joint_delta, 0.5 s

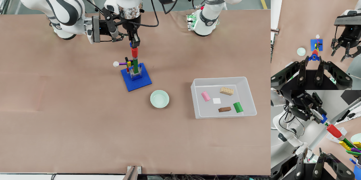R joints 44 -11 4 -151 136 122 -105, 286 -7 349, 9 100 -3, 67 -9 -74, 46. L joints -53 19 0 -75 0 94 19, 410 15 412, 1 0 -100, -94 -34 -1, 41. Camera 871 50 1022, -35 -4 -94, 0 100 -4

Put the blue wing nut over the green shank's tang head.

R500500500500500500500499 L501487500475500510501460
